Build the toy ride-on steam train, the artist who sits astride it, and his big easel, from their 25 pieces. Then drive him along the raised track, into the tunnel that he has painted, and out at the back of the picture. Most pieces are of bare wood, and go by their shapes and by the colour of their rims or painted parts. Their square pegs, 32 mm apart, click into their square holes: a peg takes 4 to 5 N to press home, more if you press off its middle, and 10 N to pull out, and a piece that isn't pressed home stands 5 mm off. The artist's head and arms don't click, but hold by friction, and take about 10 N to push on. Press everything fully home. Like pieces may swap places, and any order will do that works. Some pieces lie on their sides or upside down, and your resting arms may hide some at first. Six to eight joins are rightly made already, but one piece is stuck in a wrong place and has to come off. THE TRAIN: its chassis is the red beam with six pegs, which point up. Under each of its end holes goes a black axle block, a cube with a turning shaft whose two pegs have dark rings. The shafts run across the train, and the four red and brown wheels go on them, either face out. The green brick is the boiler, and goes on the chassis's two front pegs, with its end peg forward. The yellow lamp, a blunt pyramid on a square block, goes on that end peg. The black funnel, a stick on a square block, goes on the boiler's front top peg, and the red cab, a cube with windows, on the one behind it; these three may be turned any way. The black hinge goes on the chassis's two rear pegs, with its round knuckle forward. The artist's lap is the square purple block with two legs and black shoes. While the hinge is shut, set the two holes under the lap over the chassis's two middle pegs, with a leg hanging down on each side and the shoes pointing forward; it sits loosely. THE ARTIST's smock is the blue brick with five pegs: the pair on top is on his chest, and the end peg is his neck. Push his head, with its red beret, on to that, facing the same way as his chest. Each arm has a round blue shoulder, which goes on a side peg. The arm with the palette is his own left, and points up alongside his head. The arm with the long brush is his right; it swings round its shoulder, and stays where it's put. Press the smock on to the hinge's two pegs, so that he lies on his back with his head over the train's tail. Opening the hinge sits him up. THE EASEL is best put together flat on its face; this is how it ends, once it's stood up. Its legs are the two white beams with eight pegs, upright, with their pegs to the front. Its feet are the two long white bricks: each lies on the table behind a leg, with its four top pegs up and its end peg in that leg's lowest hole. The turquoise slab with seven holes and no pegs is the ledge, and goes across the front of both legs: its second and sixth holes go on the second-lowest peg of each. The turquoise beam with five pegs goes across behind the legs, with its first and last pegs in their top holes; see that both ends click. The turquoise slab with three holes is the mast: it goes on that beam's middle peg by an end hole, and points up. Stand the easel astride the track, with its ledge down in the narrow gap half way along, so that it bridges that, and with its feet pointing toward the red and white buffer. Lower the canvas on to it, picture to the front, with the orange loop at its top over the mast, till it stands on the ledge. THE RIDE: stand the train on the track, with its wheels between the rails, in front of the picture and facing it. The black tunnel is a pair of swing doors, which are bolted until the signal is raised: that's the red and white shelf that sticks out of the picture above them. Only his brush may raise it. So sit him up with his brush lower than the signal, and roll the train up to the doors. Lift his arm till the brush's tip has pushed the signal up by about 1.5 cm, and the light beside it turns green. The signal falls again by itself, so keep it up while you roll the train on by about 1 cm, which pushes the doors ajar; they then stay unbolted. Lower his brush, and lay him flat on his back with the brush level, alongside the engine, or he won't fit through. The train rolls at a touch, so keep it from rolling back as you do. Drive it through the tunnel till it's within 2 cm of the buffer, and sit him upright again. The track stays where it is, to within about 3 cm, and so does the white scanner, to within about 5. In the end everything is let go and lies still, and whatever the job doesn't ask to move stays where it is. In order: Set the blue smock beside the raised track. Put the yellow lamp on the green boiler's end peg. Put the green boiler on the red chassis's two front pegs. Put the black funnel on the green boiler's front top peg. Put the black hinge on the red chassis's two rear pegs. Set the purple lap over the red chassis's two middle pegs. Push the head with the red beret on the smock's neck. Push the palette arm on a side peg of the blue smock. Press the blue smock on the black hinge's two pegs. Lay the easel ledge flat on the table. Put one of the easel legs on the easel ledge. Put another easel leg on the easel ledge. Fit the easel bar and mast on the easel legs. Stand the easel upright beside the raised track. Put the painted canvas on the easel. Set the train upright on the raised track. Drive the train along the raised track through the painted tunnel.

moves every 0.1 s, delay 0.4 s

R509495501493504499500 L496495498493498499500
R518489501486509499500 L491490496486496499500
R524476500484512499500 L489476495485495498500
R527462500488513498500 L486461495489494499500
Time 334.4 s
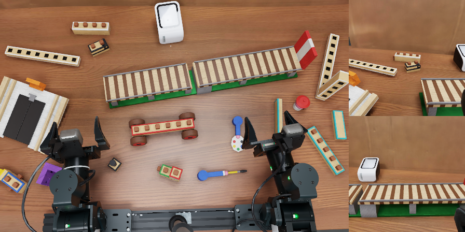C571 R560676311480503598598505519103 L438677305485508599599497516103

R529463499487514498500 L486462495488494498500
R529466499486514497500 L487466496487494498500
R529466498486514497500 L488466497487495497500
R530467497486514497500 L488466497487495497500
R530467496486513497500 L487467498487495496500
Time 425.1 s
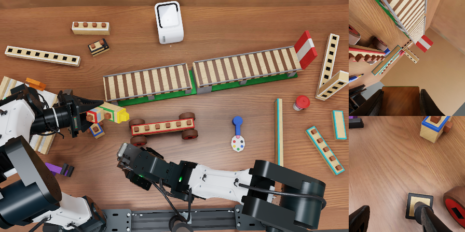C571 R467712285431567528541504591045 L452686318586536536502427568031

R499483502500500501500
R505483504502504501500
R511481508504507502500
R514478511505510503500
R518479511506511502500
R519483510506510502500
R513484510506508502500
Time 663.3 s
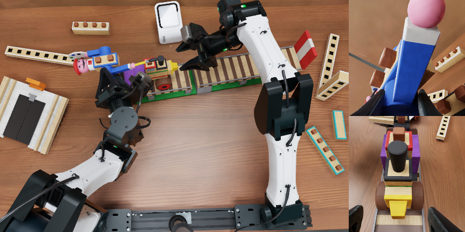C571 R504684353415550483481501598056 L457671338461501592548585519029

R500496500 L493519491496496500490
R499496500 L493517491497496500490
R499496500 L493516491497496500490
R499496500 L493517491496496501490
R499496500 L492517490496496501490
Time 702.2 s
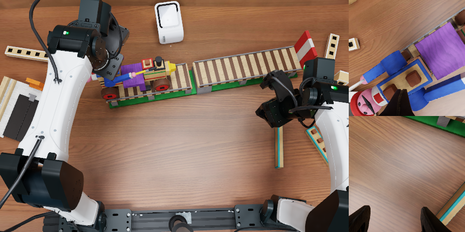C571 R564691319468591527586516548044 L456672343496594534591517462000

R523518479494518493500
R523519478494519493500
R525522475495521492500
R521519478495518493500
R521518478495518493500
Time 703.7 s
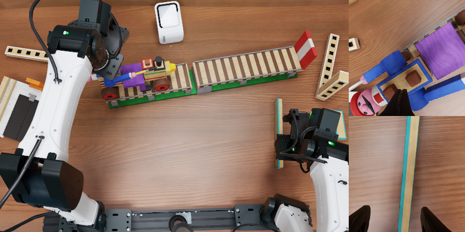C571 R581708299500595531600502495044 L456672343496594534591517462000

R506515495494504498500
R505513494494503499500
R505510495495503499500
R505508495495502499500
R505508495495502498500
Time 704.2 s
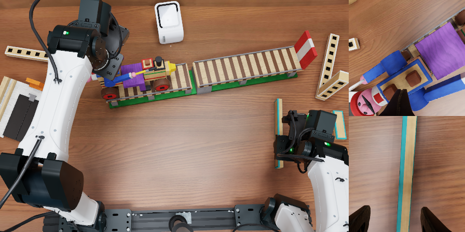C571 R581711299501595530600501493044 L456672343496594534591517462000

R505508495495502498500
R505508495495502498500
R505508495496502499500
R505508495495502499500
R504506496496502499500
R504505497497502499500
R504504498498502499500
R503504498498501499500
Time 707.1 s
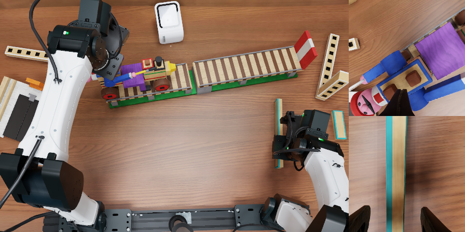C571 R583720300503596527600500490044 L456672343496594534591517462000

R499510500
R499507499
R499504499
R499502499
R499502499
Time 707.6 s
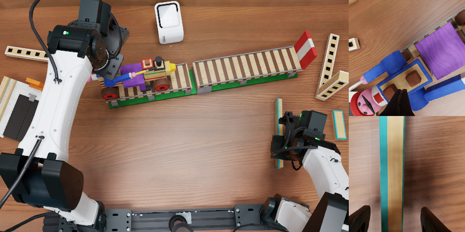C571 R584724301503596526599500490044 L456672343496594534591517462000

R499502499
R499502499
R499502499
R499502499
R499501499
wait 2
R499500500501500499460
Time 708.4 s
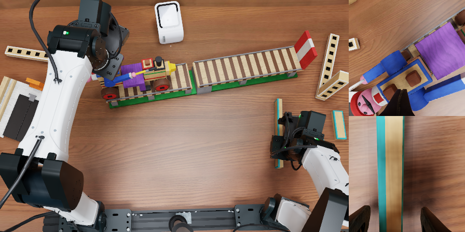C571 R584724301503597526599500490044 L456672343496594534591517462000

R499500500501500499460
R499500500500499500481
R500499500500500500486
R500499500500500499486
R500499500500500499486
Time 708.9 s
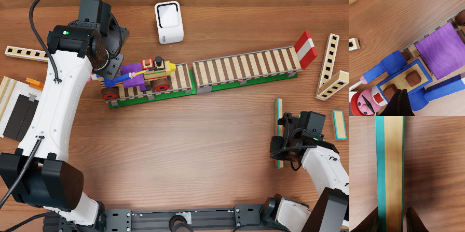C571 R583725301503597526599500490016 L456672343496594534591517462000

hold
hold
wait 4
R500484500
R500469500
R502470506
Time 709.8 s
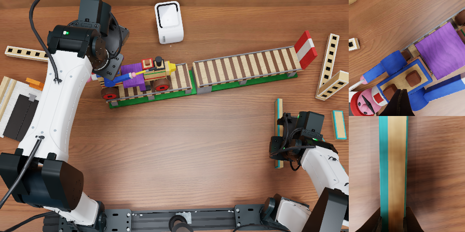C571 R583725301503597526599499490016 L456672343496594534591517462000

R499467526510492498490
R493465534513484497490
R487461536514478496490
R484459537515475496490
R481460535515474496490
R478461533515473496490
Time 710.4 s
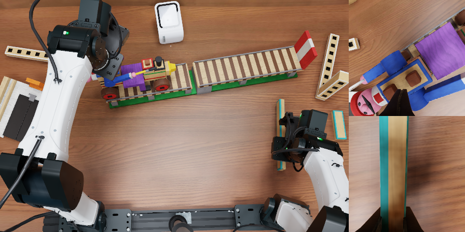C571 R582717300504597525600498493016 L456672343496594534591517462000

R476462530515473496490
R474463529516473497490
R473464528516473497490
R472464529517473496490
R470463529518473496490
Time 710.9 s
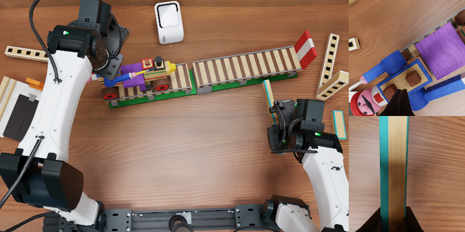C571 R575706310500592540597490522016 L456672343496594534591517462000

R469463527518473496490
R468464525518473496490
R467465524518473496490
R466466523519473496490
R465466521519474496490
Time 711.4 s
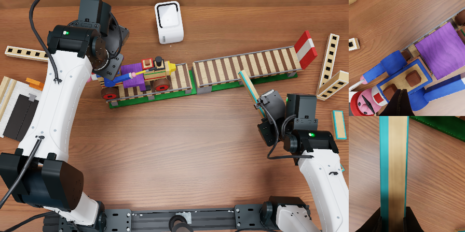C571 R565698317491585552585479548016 L456672343496594534591517462000

R463467519519474496490
R463469517518474496490
R462472515518474496490
R461474513518474495490
R460478510518475495490
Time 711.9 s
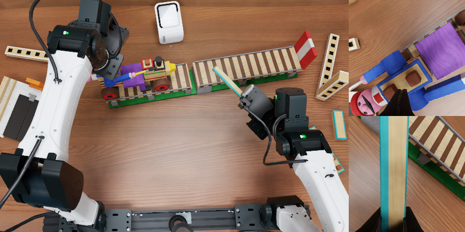C571 R554691323479575563566463566016 L456672343496594534591517462000

R461483507516475495490
R461490504515476494490
R460495501514476494490
R460497499514476494490
R460498498515476493490
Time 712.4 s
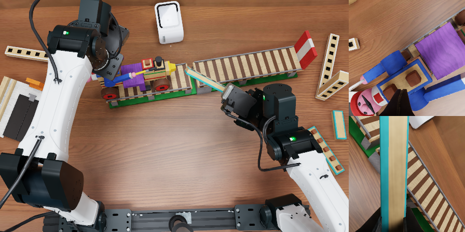C571 R540682328463559572543442570016 L456672343496594534591517462000

R460500496515476493490
R459501494516476493490
R459503492516477494490
R459504490516477494490
R460507488516478493490
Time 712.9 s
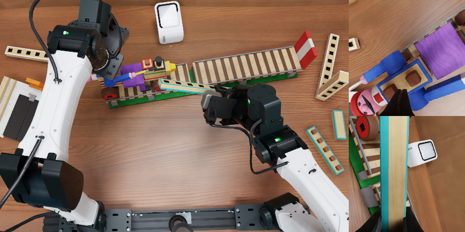C571 R525679329447546571520425564016 L456672343496594534591517462000

R460508486517478493490
R460509484518478494490
R461511482518479494490
R466513482516481494490 L508501486497503498500
R471514482514483494490 L515501473495505497500
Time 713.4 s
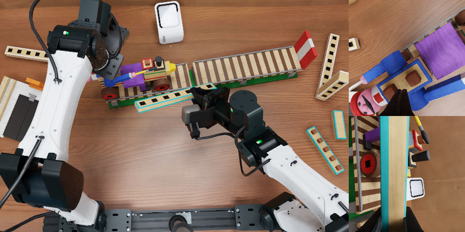C571 R509679326431533565501411546016 L456672343496594534591517462000

R474512483513485495490 L522501462494507495500
R481509487510488496490 L519504469494506495500
R482510486510489496490 L519509468493506495540
R481510484511488497490 L519513463491506495540
R477514481512486497490 L522514455489507494540
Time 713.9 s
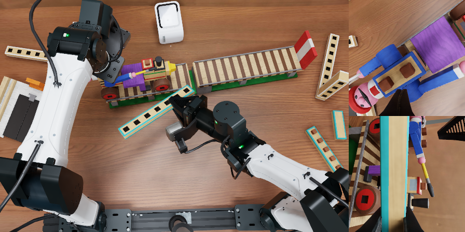C571 R496682320420523555489404525016 L458670337498594533590516459000

R483513485508489497490 L518510467492505494518
R484514484509489496490 L516510466492505494509
R482512481512488498490 L516513461490505494500
R479516478513487497490 L518514453488506494500
R485518482509489496490 L515511465491504495500
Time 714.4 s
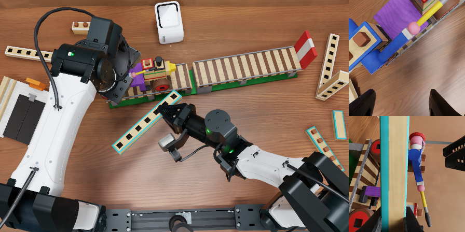C571 R489686316414518548485402511016 L465670325505596527587509451056

R492511489505493497490 L514511465491504495500
R496504494503495498490 L512514462490504495500
R497501495502496499490 L512514459489505495500
R497501495502496500490 L511512464490504495500
R497501495502496500490 L509511476492503496500
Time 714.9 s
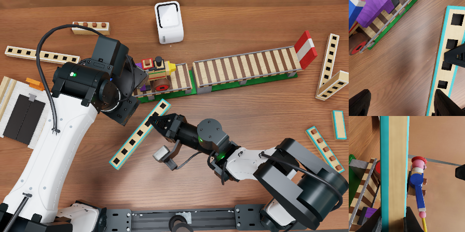C571 R484690310410514541483401497016 L469670312511597520583502445056

R497502495502496500490 L508517483493501497500
R496502496501496499490 L507522487493501498500
R497503496501497499490 L507523489494501498500
R497503496501497499490 L507520492495500498500
R497502496501497499490 L506518492495500498500
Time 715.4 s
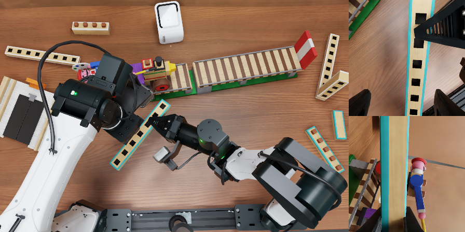C571 R484690310410513541483401496016 L472672301515598513580495440056

R497502496501497499490 L506517492496500498500
R497502496501497499490 L506517492496500498500
R497502497501497499490 L506517492496501498500
R497502497501497499490 L505515493496500498500
R497502497 L504513493496500499500
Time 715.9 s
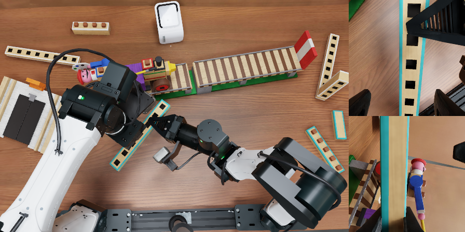C571 R484690310410514541483402496016 L473677299516598510580494440056

R498502497 L504510494496500499500
R498502497 L503509495496500499500
R498502498 L503509495496500499500
R498502499 L503509495496500499500
R498502499 L503509495496500499500
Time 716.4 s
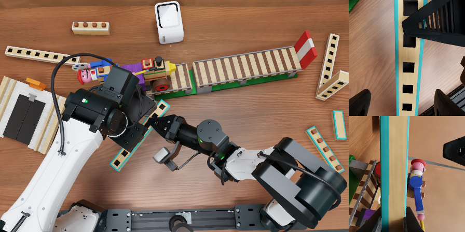C571 R484690310410514540483402495016 L474680299516598509580493440056

R498502499 L503509495496500499500
R498502499 L503509495496500499500
R498502499 L503508496497500499500
R499501499 L502506497
L501504499
L501503499
L501502500
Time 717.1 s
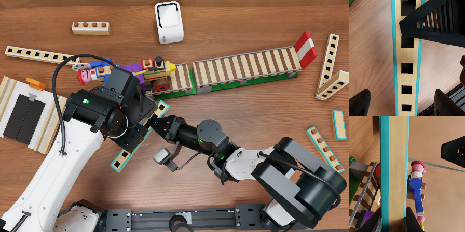C571 R484690309409514539482402495016 L474681298516598508580491440056

L501502500
L501502500
L501502500
L501502500
L500502500
L500502500
L500502500
hold
L500502500
L500502500
L500502500
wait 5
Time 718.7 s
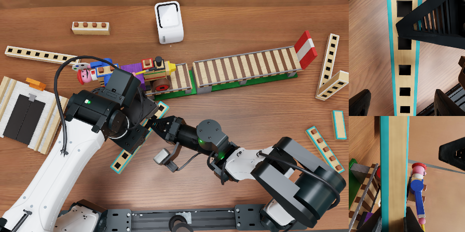C571 R484691309409514538482402494016 L475682297517598507580490440056

L502509500
L505516500500500499500
L505519498
L503512498
L502509499
L502509500
L502510500
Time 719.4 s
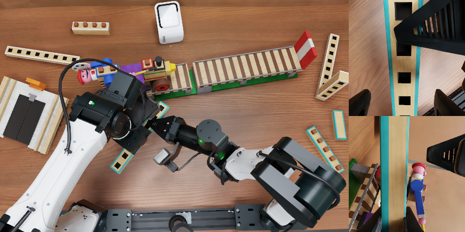C571 R484691309409514538482402494016 L476686298518598507579490440056

L501509499
L501508500
L501508500
L501508500
L501505499
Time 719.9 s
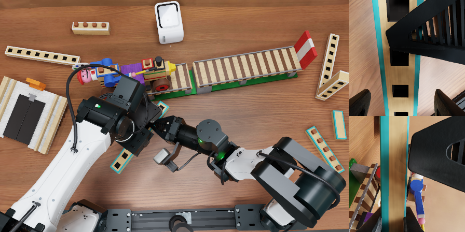C571 R484690309409514538482402494016 L477690298518598507579490440056

L500502500
hold
hold
L500500500500500500460
L500500500500500500460
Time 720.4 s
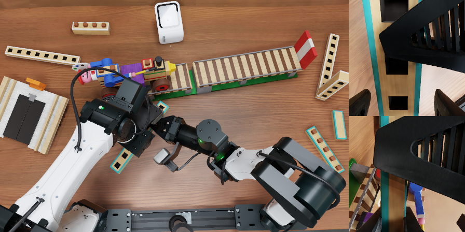C571 R484690309409514538482402494016 L477693298518598506579489440056

L500500500500500500464
L501500500500500499469
L501500500500500499469
L501500500500500499469
hold
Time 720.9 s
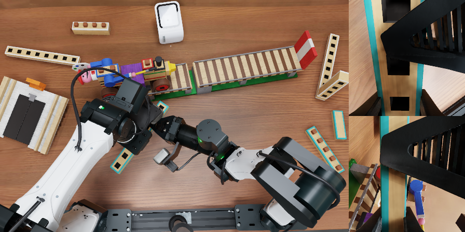C571 R483690309409514538482402494016 L477693298517598507580490440031

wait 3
R500500500500500500528
R500500500500500500528
R500500500500500501521
L498499500
L498499501
R500503500 L498499501
R500503500 L498499501
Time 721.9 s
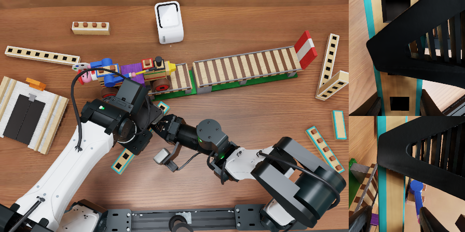C571 R484690309409514538482402494042 L478693298519598506579488440031

R500503500 L498499501
R500503500 L498499501
R500503500 L498499501
R500503500 L498499501
R500502500
R500502500
hold
R500502500
R500502500
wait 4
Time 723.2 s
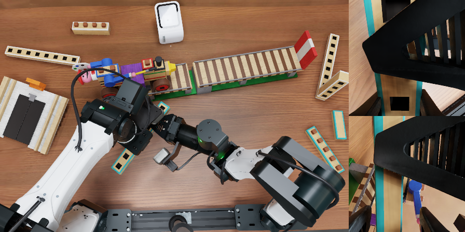C571 R483690309409513538483402494042 L478693298519598506579488440031

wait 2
R511498495
R522495490
R531493484 L503485505502494499490
R534491481500499499500 L505471511505488498490
R525495484 L506468514507487497490
R519488492496503501500 L508469519509483495490
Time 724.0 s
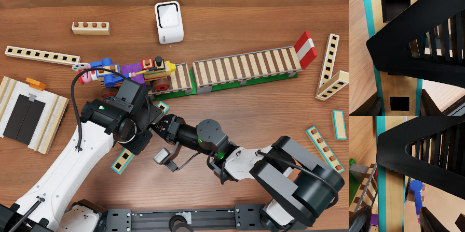C571 R485690309409514539483402494042 L478693298518598506579489440031

R517483501491508503500 L509473520509480495490
R521475505487512507516 L510475522509476493490
R523470510486515509516 L511474525510474492490
R524468510486517511508 L511474525510473490490
R524464511486518512500 L512475525510473489490
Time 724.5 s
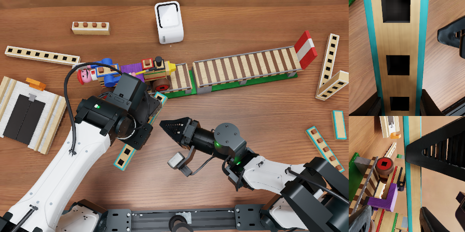C571 R494685305410515540483401499042 L479685301519597514587490452031

R526462510487519514500 L512476525510473488490
R528462509488519515500 L512476524509474487490
R531464506488519515500 L511475523509474486490
R533466504488519515500 L512474523509474485490
R534466501489519516500 L512474523509475484490
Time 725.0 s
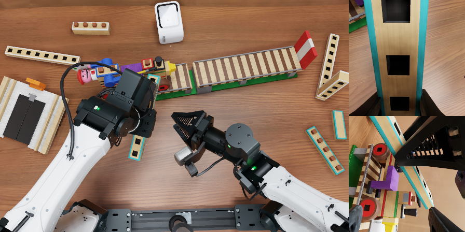C571 R502676307417517553494403522057 L482679309521593531596485478031

R535467499489519517500 L511474522509475483490
R538470497489519517500 L511474521508475482490
R539471495490519518500 L511475519507476482490
R521479509494515514500 L510476518507477481490
R503486522497510510500 L510477517506478481490
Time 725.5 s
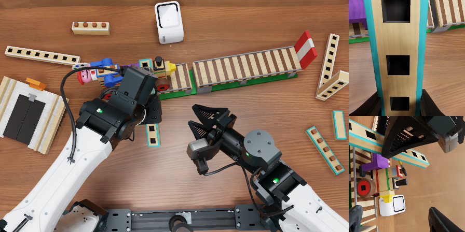C571 R514665306428516567515409538057 L486674317524585546595470505031

R497497522497507505500 L507482512504483486490
R500503512497505502500 L506484511504484485490
R504496504500503502500 L508481514506483483490
R504494501501502502500 L509481514505482480490
R503494501 L508485511503482480490
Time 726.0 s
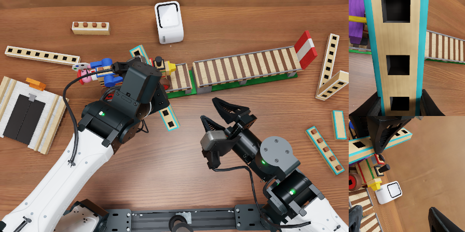C571 R519660310436514576534416543057 L490668323527576559583451525031

R503494501 L505491507502486485490
R503494501 L504494505501487487490
R503494500 L503496504501488487490
R503494500 L504495505501489487490
R503494500 L502497503501491490490
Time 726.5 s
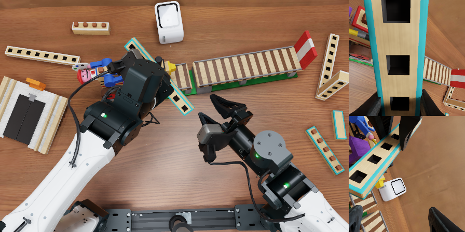C571 R519660311438514577535417544057 L494661329530565570565432535031

R503494500 L503497503501491489490
R503494500 L504497504501490487490
R503494500 L505497504501489485490
R503495501 L503499502501492489490
R502497501 L501501500500494493490
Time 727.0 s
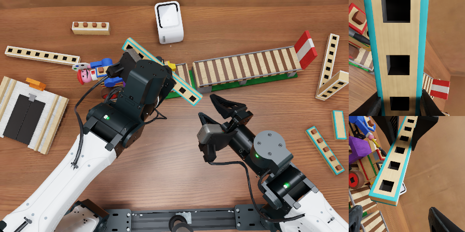C571 R519660311438514577535417544057 L495659331530559575550424540031

L500501499500497497490
L500500499501498498490
hold
hold
hold
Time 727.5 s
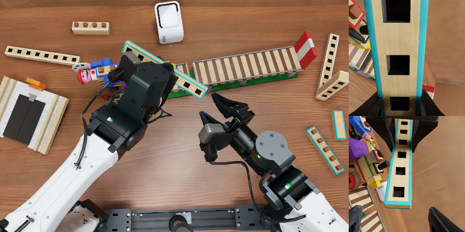C571 R520659311438512577537417543057 L496658332531555578538418543031

hold
hold
hold
hold
hold
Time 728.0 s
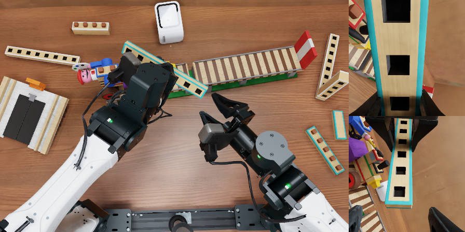C571 R520658311438512578537417542057 L496658332531554578537418543031

hold
R495502507500501500500
R490503515500502501500
R487504519
R488508517498502500500
R490506513
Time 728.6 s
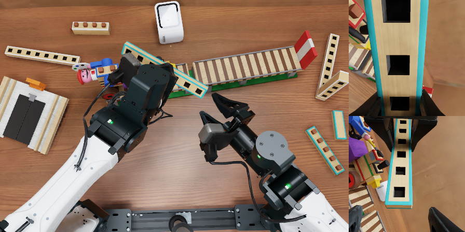C571 R520658311438512578537417542057 L496658332530554579536417543031

R492501508
R492501506
R492502506
R491502506
R491503506
